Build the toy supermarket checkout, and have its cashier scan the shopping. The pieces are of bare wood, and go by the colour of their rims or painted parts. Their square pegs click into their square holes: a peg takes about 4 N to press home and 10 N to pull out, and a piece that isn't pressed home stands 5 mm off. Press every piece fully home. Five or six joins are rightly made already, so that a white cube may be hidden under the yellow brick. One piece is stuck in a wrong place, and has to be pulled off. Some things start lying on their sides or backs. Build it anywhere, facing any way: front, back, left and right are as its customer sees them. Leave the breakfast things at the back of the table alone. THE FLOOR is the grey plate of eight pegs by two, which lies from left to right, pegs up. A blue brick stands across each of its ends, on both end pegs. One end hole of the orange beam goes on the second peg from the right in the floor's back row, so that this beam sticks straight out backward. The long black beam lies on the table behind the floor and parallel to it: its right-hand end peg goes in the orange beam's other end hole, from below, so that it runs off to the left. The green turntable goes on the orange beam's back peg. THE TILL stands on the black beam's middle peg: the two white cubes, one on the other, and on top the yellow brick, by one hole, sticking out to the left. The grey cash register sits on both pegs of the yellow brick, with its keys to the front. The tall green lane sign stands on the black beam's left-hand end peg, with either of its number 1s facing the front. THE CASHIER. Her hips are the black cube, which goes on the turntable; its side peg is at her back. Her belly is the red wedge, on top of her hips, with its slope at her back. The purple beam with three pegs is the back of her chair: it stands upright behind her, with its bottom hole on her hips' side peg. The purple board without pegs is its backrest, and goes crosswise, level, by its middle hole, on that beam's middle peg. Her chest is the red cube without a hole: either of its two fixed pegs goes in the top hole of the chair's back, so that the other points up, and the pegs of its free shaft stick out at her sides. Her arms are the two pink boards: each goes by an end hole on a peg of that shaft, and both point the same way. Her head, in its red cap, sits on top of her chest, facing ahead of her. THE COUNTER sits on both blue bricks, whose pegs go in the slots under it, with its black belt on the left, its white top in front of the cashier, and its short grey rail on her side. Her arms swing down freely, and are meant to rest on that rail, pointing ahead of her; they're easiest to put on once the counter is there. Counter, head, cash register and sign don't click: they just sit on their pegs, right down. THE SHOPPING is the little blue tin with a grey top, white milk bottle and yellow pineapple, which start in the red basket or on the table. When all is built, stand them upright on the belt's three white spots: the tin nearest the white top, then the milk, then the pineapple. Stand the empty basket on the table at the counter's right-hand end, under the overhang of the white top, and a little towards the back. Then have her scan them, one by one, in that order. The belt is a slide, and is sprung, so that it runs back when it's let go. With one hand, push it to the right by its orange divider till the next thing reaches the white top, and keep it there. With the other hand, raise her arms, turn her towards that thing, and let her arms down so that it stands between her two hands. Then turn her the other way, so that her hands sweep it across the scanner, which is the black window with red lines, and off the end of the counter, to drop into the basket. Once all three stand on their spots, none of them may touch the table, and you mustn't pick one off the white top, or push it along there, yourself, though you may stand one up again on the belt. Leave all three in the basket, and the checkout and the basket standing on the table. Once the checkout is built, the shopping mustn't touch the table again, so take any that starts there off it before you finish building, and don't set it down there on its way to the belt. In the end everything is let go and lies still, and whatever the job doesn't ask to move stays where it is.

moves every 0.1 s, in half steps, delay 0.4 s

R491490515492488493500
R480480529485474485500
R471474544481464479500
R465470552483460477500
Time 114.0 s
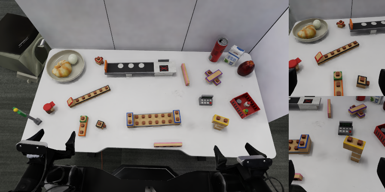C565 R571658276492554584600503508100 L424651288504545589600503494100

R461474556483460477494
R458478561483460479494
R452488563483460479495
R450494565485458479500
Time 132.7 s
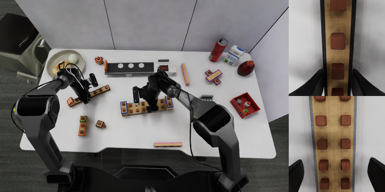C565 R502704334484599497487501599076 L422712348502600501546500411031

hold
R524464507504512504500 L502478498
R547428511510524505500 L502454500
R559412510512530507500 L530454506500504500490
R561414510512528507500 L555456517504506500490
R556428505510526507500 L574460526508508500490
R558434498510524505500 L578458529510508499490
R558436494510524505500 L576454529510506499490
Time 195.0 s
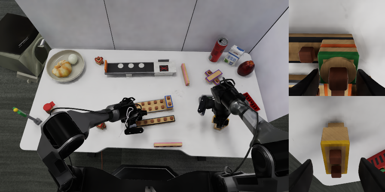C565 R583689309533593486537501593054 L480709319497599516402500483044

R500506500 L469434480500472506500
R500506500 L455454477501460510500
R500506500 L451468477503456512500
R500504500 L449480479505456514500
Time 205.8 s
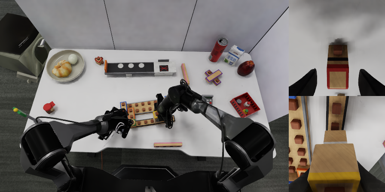C565 R510692315469595495523502403031 L450699307455587517467501406049

R484492499500504506490
R488492499
R488492499
R490492499
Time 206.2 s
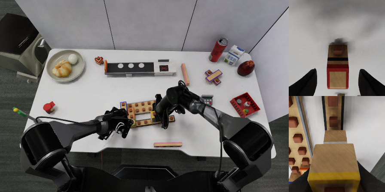C565 R508693315467594495515500401031 L450699307455587517467501406049

R490494499
R494494498
R496496500
R498496502
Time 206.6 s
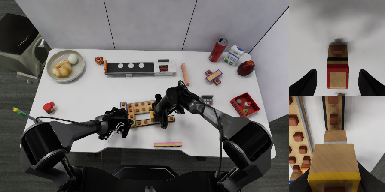C565 R507693315466594496514500401031 L450699307455587517467501406049

hold
hold
hold
R500502504
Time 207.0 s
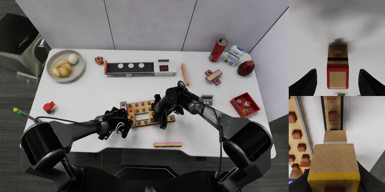C565 R506693314465594495513500401031 L450699307455587517467501406049

R502508508
R502508508
R502508506
R502508502
R502508502
R504506502
R502504502
hold
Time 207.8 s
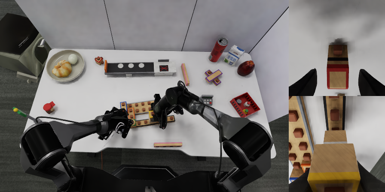C565 R506693315464593496513501401031 L450699307455587517467501406049

hold
hold
hold
hold
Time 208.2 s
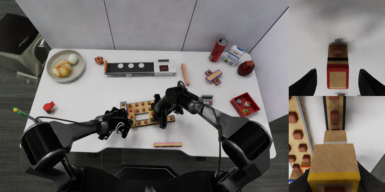C565 R506694315465593496514501401031 L450699307455587517467501406049

R502502500
R502504500
R502506500
R502510498
R502512496
R502514494
R504514494
R504510494
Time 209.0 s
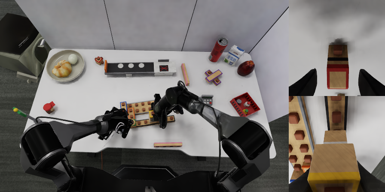C565 R506694316464593496513501401031 L450699307455587517467501406049

R504510494
R506510494
R506510494
R506510494
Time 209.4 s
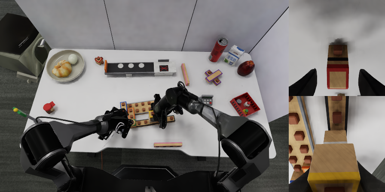C565 R506694316464593497513502401031 L450699307455587517467501406049

R506510494
R504510494
R504510496
R504508496
R504508496
R504508496
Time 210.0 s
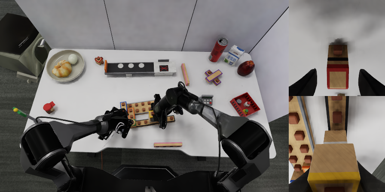C565 R506694316463593497513502401031 L450699307455587517467501406049

R504508496
R504508496
R504508496
R504508496
R504508496
R504508496
R502490494
R500472492
R500474492
R500476496
R496476502
R494476502
R494482502
R494488502
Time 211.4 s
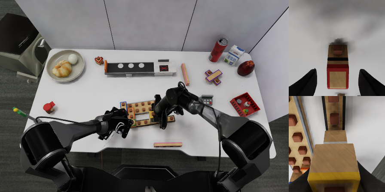C565 R506695315464593496512500401031 L450699307455587517467501406049

R494488504
R494488504
R494488504
R494488504
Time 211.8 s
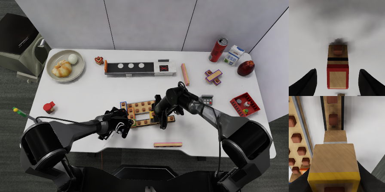C565 R506694315465594495512500401031 L450699307455587517467501406049

R494488504
R494488504
R494488504
R494488504
R494490502
R496492500
R498496500
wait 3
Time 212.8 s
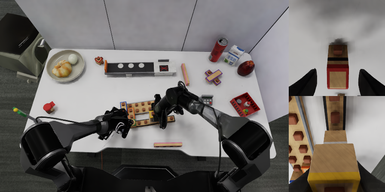C565 R506694315464593496513501401031 L450699307455587517467501406049

R502502498
R504504498
R504504498
R504506498
R504506498
R504506498
R504506498
R504506498
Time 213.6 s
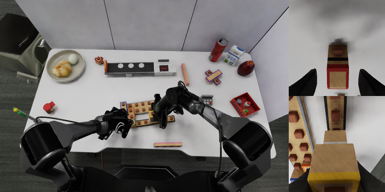C565 R506693315464593497513501401031 L450699307455587517467501406049

R504506498
R502504498
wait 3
R500500504
R500500506
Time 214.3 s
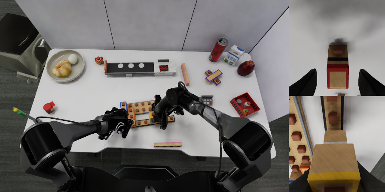C565 R506694314465593496513500401031 L450699307455587517467501406049

R500500506
R500500504
R500502506
R500506504
R500508504
R500510502
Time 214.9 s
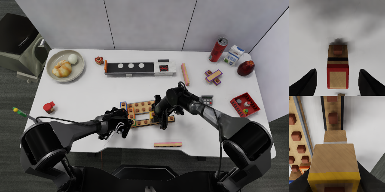C565 R506694314465593496514501401031 L450699307455587517467501406049

R500514502
R502516502
R502514502
R500512500
R500510500
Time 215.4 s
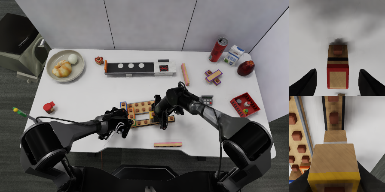C565 R506694315465593496514501401031 L450699307455587517467501406049

R500510500
R500510500
R502508500
R502508500
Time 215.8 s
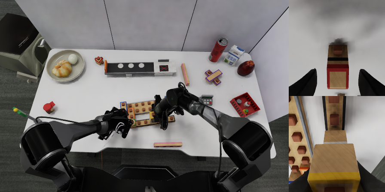C565 R506694315465593496515502401031 L450699307455587517467501406049

R504504498
hold
hold
hold
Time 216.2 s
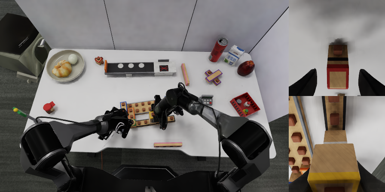C565 R506695315464593496513501401031 L450699307455587517467501406049

R504504498498500498490
R504510498
R504514498498500496490
R506520496
R506524494496500496490
R507528492494498494490
R507526492494498494490
R508522494496498494490
R506518494
R506518494
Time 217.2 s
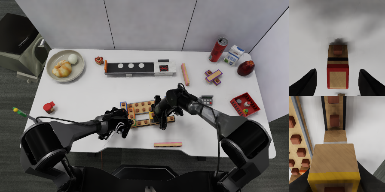C565 R506696315464593496513501401031 L450699307455587517466501406049

R504514496498498496490
R500508498498498498490
R498504500500498500490
R496500502502498500490
R494498502
R494498500
R496498500
R494498502
R494498502
R494498502
R494500502
R496498502
R496498502
R496500502
R498500502
R498500502
hold
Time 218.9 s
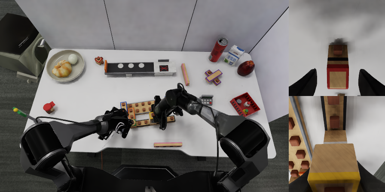C565 R506697315465593496513500401031 L450699307455587517466501406049

R498500500500500502515
R498500498500500502515
R500500500500500502512
hold
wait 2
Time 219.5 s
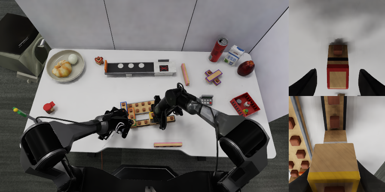C565 R506697315465594496513500401032 L450699307455587517466501406049

hold
R506488498 L500498502
R510478499498504500500 L500496502502498500500
R518460501 L500496502
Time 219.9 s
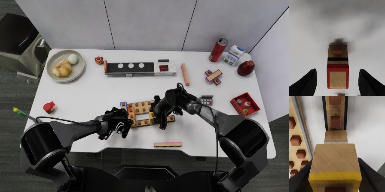C565 R506697315465594496514501401044 L450699307455587517466501406049

R524442503 L500496502
R530424504
R532414506 L500496502
R530422504
R526440528510486499500
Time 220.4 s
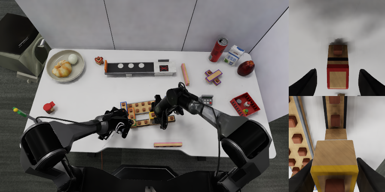C565 R507695315464593496513501401044 L450699307455587517466501406049

R523456555520474499500
R525466575528464498500
R529478578528460496500
R533488578528458494500
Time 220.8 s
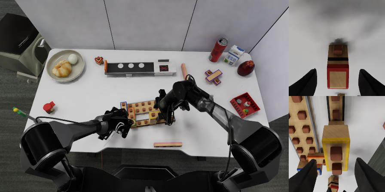C565 R510683316463593496514501401044 L450699307455587517467502406049

R537494576528458494500
R543498576526458492500
R545500575525458490500
R549502573525456488500
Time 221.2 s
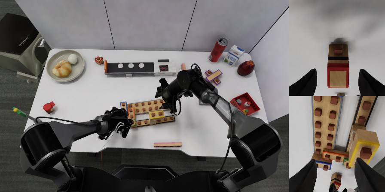C565 R513678328462593503531516406044 L450698308454587518467502406049

R552504571525456488500
R556508571525456486500
R558510569525456486500
R562512566523456485505
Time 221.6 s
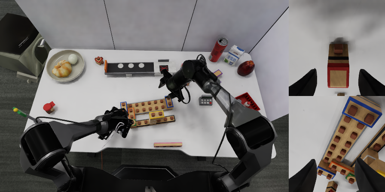C565 R519678340463593508552528419044 L450698308454587518467502406049

R564514564523456485505
R568516562523458485500
R570518562523456483500
R574520560521456483500
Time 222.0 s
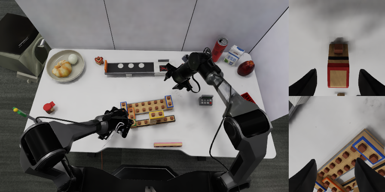C565 R527680351466593512571534439045 L450698308454587518467502406049

R576520558521456483500
R554510537513470487500
R554512533513470485500
R560514536513466485500
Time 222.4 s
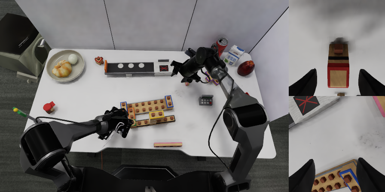C565 R537684361469594516586535462048 L450698308454587518467502406049

R550510531511472487500
R560514532511472487500
R568518534513468485500
R554512527511472487500
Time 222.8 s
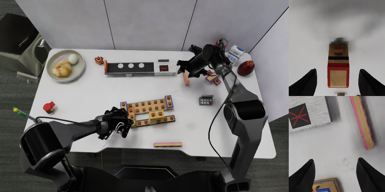C565 R546688368471594518593532482048 L450698308454587518467502406049

R562514526511470485500
R568516530513466483500
R558512525511472485500
R565516522511472485500
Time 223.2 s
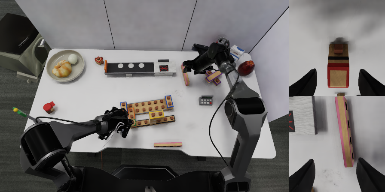C565 R553691372473594519596528498048 L450698308454587518467502406049

R572518526511468483500
R557512523511472485500
R561514520511474485500
R559512518509474485500
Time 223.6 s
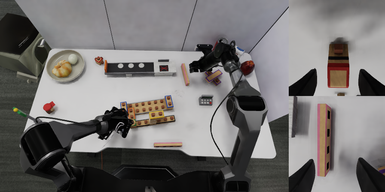C565 R563696376476595520596520518048 L450698308454587518467502406049

R561512520511474485500
R547506517507482490500
R541502514507484492500
R537500512507486492500
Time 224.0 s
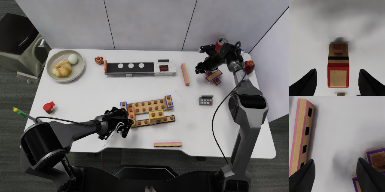C565 R572700379479595521593513534048 L450698308454587518467502406049

R537500510506486492500
R535500510506490492500
R531498508506490494500
R528498506504492494500
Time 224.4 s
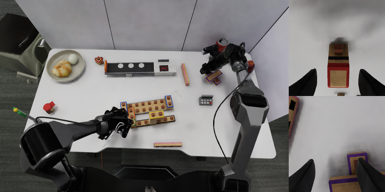C565 R579703381481596522589508545048 L450698308454587518467502406049

R527496508504492494500
R527498508504492494500
R522498505504494494500
R518496503502496496500
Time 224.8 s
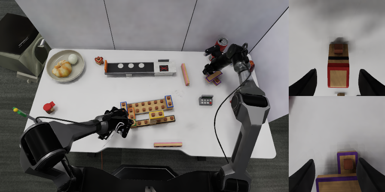C565 R582704382481596523586505551048 L450698308454587518467502406049

R514494501
R512494501
R512492501
R512492501
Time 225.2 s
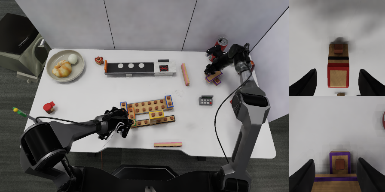C565 R585705383482596524584502554048 L450698308454587518467502406049

R510494499
R506498500
hold
hold
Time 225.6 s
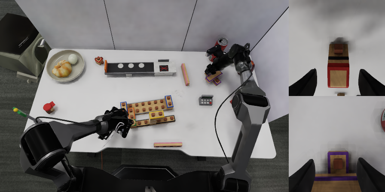C565 R585704383483595524584502555048 L450698308454587518467502406049

hold
hold
hold
hold
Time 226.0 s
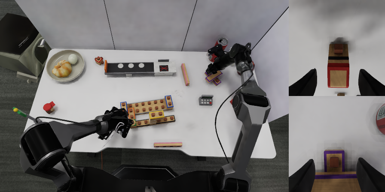C565 R586704383483595525584501554048 L450698308454587518467502406049

hold
hold
L490518503
L480536505
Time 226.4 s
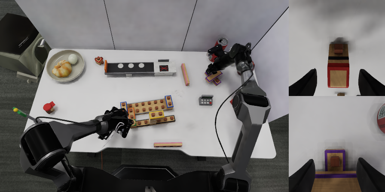C565 R586704383483596524584501555048 L450698308454587518467502406049

L482534505
L480540503
L480540505
L480540503
L482536503
L484532501
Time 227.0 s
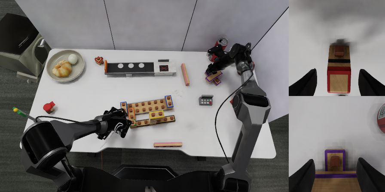C565 R586704383483596524584501555048 L448701309455587519467503406049

L486530501
L486528499
L488522499
L488522499
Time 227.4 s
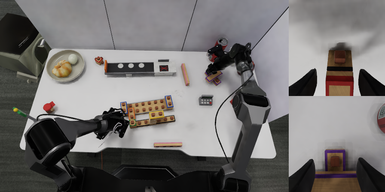C565 R586704383483596524584501555048 L446706310455587519467503406049

L488524499
L490522497
L492518494
L494514494
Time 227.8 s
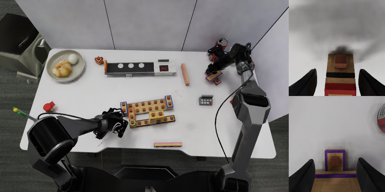C565 R586704383483596524584501555048 L444708310455587519466503406050

L494512494
L494512494
L494512494496500500460
L494510494496500500460
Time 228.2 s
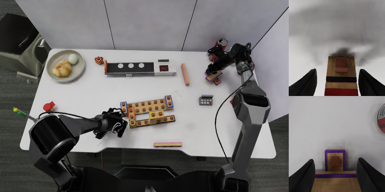C565 R586704383483596524584501555048 L444709311455587519466503406050

L496506496496500500466
L498504498498500500470
L498504498498500500470
L498504498498500500470
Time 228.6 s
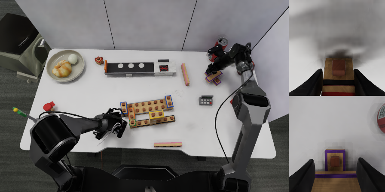C565 R586704383483596524584501555048 L443710310455587518467503406033

L498504498
L498504498
L498504498
L498504498
L498504498
L498504498
L498504498
L498504498
L498504498
L498504498
L498504498
L498504498
L498504498
L500480498
L500458496
L528434526511498489490
L557414555525494476490
L585412573532492468490
